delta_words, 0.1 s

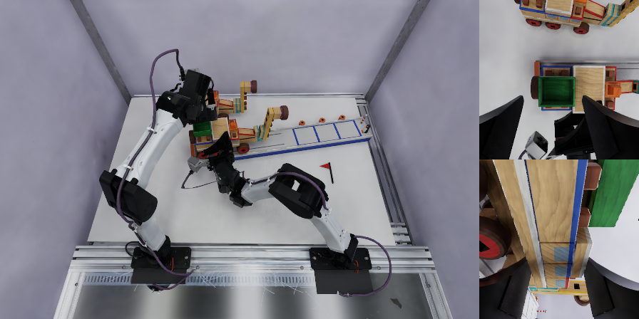R -70 802 561, -25 -1 97, 1 -100 -1, 64. L -155 688 581, -10 71 70, 99 -2 16, 78. Camera 960, -2 86 51, 100 2 0

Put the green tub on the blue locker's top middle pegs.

R left 5 away 12 ccw 1 close 40 L right 0 open 1
